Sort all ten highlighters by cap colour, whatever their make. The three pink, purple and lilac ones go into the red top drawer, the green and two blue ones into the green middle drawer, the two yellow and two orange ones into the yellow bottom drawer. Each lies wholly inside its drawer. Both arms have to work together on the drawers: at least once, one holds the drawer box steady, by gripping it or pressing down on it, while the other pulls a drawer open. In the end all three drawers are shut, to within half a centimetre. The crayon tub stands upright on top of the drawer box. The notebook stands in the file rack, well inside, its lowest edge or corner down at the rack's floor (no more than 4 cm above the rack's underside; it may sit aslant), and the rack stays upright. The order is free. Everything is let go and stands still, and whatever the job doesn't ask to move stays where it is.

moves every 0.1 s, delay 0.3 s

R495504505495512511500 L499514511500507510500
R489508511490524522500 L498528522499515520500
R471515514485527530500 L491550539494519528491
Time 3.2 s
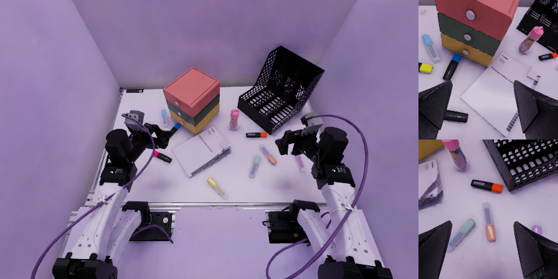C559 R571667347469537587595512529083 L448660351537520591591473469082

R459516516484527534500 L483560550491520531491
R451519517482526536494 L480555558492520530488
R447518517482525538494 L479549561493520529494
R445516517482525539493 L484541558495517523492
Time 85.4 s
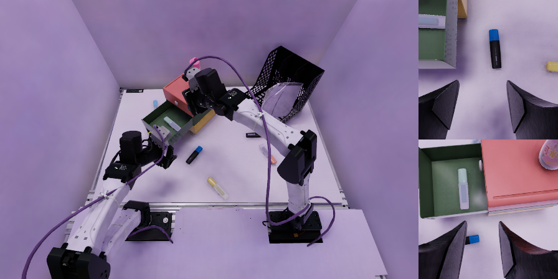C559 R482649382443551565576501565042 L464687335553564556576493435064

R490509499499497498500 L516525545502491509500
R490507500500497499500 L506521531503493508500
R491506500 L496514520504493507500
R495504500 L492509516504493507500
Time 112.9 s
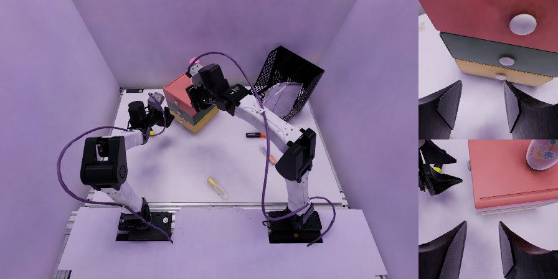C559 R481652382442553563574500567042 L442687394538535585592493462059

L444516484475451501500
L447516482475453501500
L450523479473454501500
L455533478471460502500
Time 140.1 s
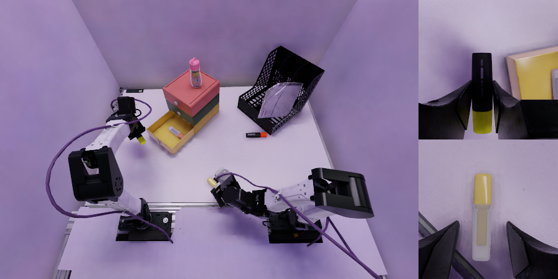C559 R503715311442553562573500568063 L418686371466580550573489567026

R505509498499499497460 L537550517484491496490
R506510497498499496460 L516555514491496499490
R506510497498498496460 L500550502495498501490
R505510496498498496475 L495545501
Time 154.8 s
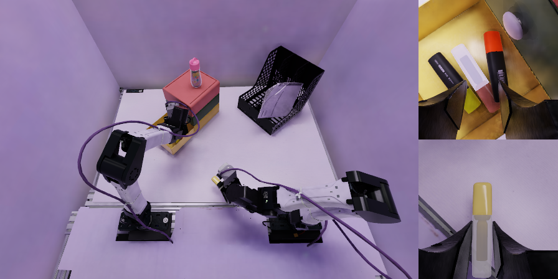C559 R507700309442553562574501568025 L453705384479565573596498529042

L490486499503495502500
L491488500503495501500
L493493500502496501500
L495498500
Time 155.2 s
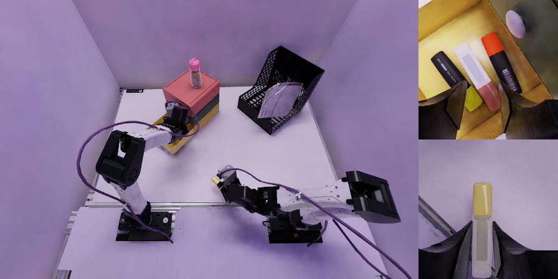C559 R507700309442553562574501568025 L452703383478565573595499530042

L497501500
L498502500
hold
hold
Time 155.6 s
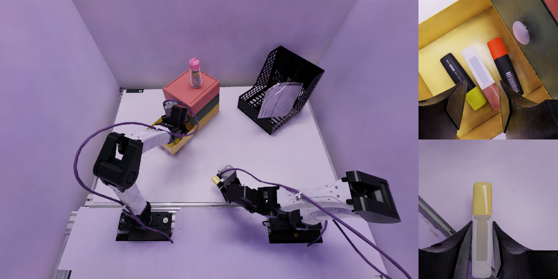C559 R507700309442553562574501568025 L451701383475563573594499533042

hold
L501502500
L501501500
L501502500
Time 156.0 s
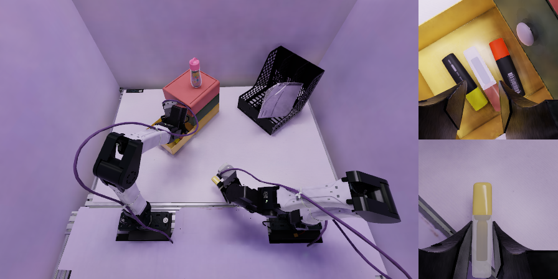C559 R507700309442553562574501568025 L450701383474563573594499534042

L501502500
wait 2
R483495507498494502490 L504486497499504500500
R465490514496488504490 L508471493498506500500
R450483532494488505490 L511453485504519499500
R437472547493490509490 L514437480511531497500
R430463556494492512490 L501446465518542500500
R430462559495493512490 L486464454522547503500
R433464559495493511490 L475488452523548507500
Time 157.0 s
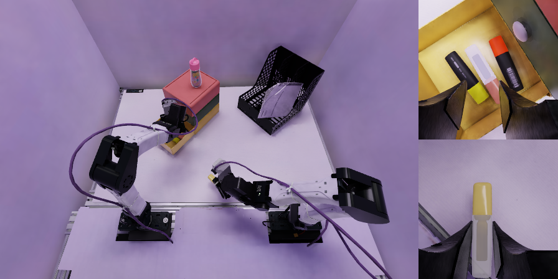C559 R496700319440558555570506571025 L451689378487560579598495520042

R435466559495493510490 L476496458525549508500
R439469559494493509490 L481501471528551510500
R442473558493494507490 L484506479530553511500
R443480557492493506490 L490524483526555507500
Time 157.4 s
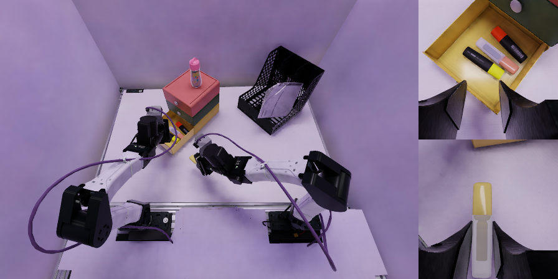C559 R477692337433554551568517571025 L438686363509547588600495492042

R444485557491493506490 L495538483522556503500
R447499557491494506490 L493545487513545497500
R450511558490495505490 L488547489506532492500
R459527549492497504490 L496518496509522495500
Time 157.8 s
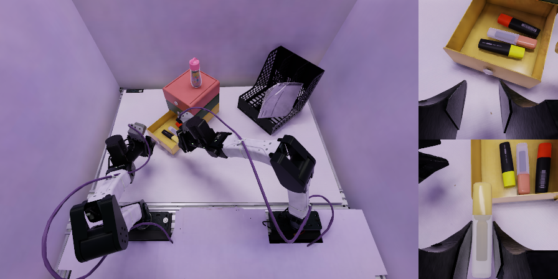C559 R457685357427550546564526573025 L425695358537534586591502460042

R467537540495499503490 L502493505513516499500
R481541523496500502490 L512487501511513499500
R486536514 L513490499507510498500
R491525509499500502490 L511492499506509498500
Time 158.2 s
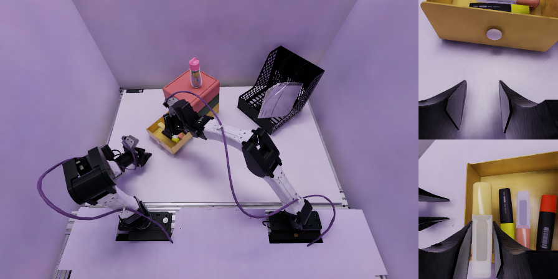C559 R441696376424549542561533572025 L419709355555532577582496443042

R490513509501500504490 L510493500505508499500
R493503507502500504518 L508494500504506499500
R496505504500500502518 L507497499502504498500
R501496502499500501517 L505499498500502498500
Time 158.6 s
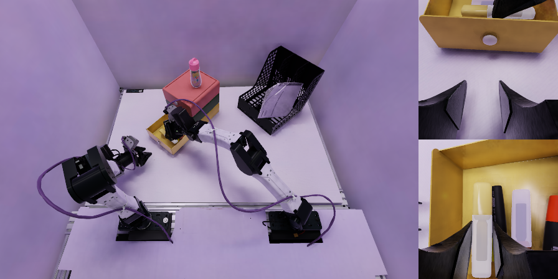C559 R439707377424551541561534571025 L421708355559529576579498439042

R505490499 L503501499
R505491499 L502502499
R505491499 L501502499
R505491499 L501502499
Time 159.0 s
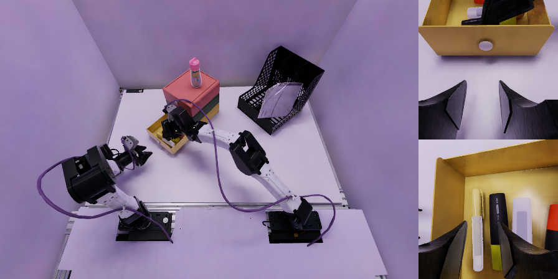C559 R438706378423549541560534572042 L422706355561526575577499437042

R505491499 L501502499
R505492499 L501502499
R505492499 L500502499
R505492499
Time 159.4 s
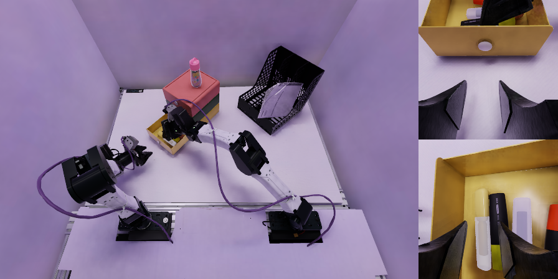C559 R438706378423549541561534572042 L422706355562526574577499436042

R505492499
R504492500
R502492501
R499492501
R497492502
R497492502
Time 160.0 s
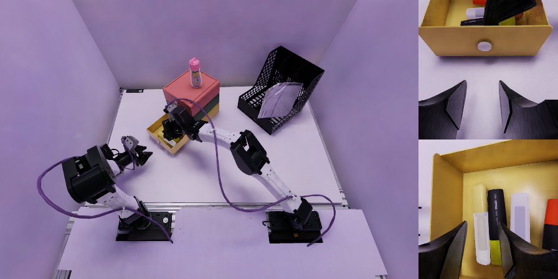C559 R440707378425552540562535571042 L422707355562526574577499436042

R497492502
R497492502
R497493502
R497495502
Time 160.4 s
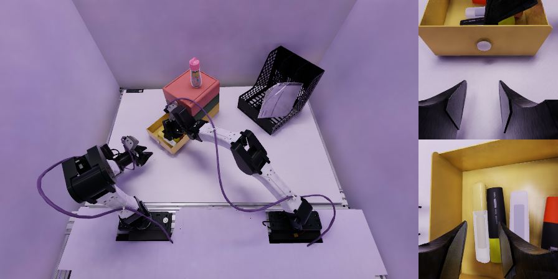C559 R440706377425552540562535571042 L422707355562526574577498436042

R497497502
R497498502
R497498501
R498499501
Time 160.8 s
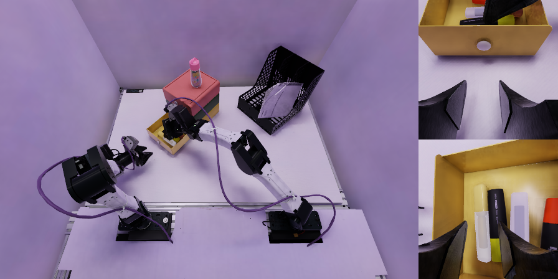C559 R440705378424551540561535571042 L422707355562526574577498436042

hold
hold
hold
hold
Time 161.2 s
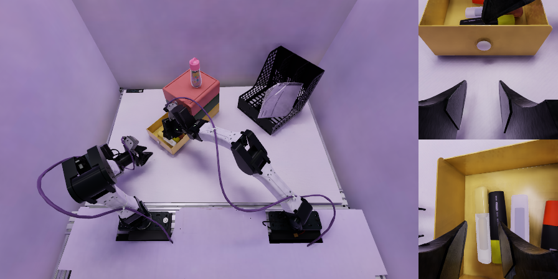C559 R439704378424550541561535571042 L422707355562526574577498436042

R503484497
R507466495
R515443490
R522424485
R532417478 L504497520503496501512
R540423472 L508493540505492501512
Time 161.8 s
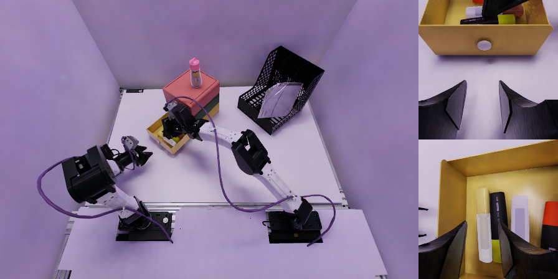C559 R440699378423549541561535571042 L422707355562526574577498437042

R549459467496500495500 L518497546503492500511
R553492465495500493500 L523498545502493499500
R540519475494500491500 L524494546501493499500
R522525489495500493500 L526491551502494500500
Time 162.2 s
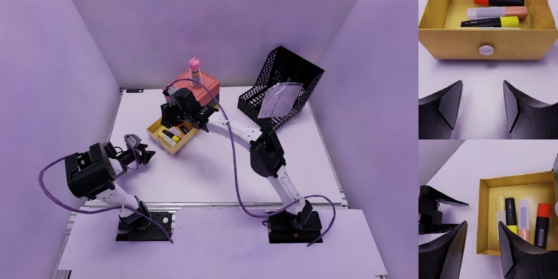C559 R448666371420542543558535574042 L426709361561528574578498437054

R506520500498500495500 L529487556503495500500
R504521501498500495500 L531486558504495500500
R504521501498500495500 L532485558505496500500
R504521501498500495500 L533483558505496500500
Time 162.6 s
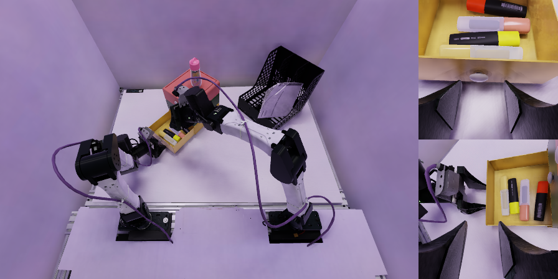C559 R457665365422546541559536572042 L438712373561531573578494438056

R504520501498500496500 L533482556506497500500
R503517501498500496500 L533481553506498500500
R502514501498500497500 L526483542505499499500
R500510501 L521484532505500499500
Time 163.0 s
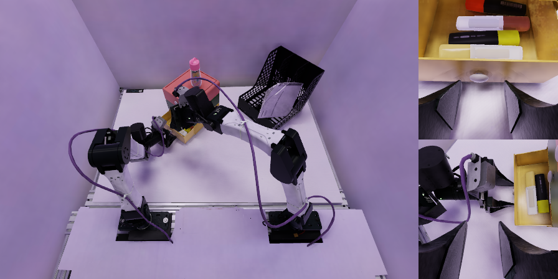C559 R457667364422547541559535572042 L449712386561531573577496437056

R500509500 L512486520504500498500
R500506500 L506487514504499499500
R500502499 L504487511504499499500
L503487511504499499500
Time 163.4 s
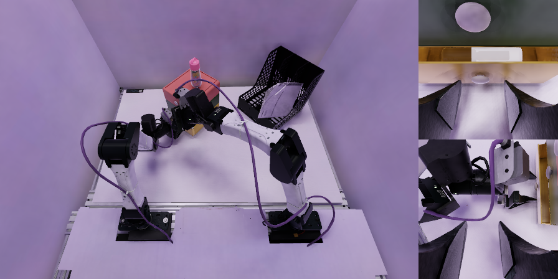C559 R458670365423549541560535572042 L455711394562531572577497436056

R500498500 L503487510504499499500
R499497500 L503487510504500499500
R499497500 L503487509504500499500
R499497500 L503489507504500499500
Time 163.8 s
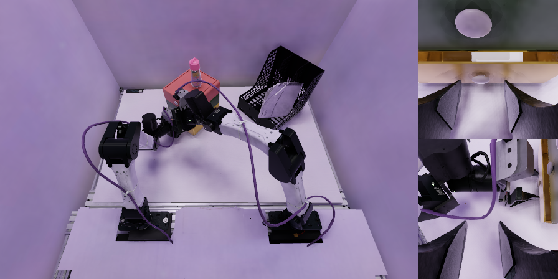C559 R458671365424550540561535572042 L456711395562531572577497436056

R499497500 L502493504
R499497500 L501495502
R499497500 L500496502
R499497500 L500496502
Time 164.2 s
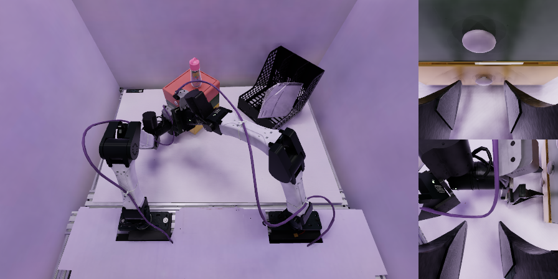C559 R458671365424551540561535572042 L456709397562529573577497436056

R499497500 L500497501
R499497500
R499497500
R499497500
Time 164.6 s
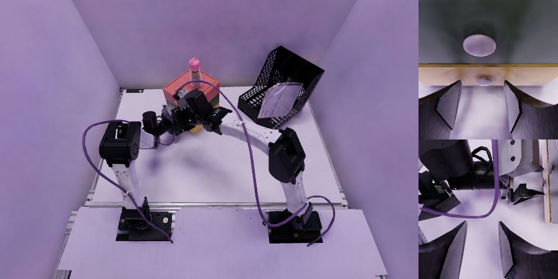C559 R458671365424551540561535572042 L456708397562528574577498436056

R499497500
R499497500
R499497500 L495499491500501500500
R500498500 L490498483501503500500
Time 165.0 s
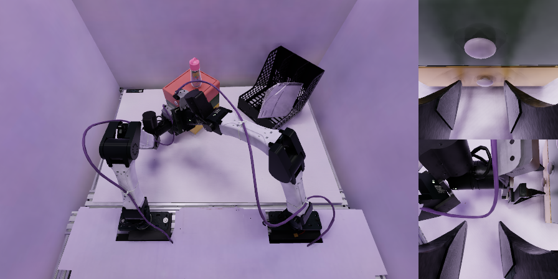C559 R458671365424550540561535572042 L456707398562527574577499436056

L483499476500501500500
L477501470499500500500
L479497478
L486494487
L494494493
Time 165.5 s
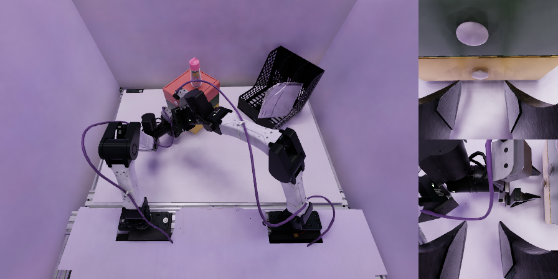C559 R458671365424550540561535572042 L454709393562528573577496436056

L497496492
L496497492
L496497493
L496497494
